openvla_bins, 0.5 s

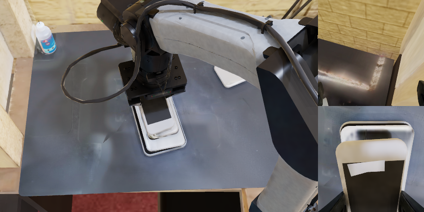R -14 -19 731, -4 39 92, 96 -25 15, 52. L -366 15 426, -31 -49 82, 93 -32 16, 98. Camera 721, 4 -41 -91

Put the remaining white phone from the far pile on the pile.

128 128 128 128 128 127 120 128 128 128 128 128 128 255
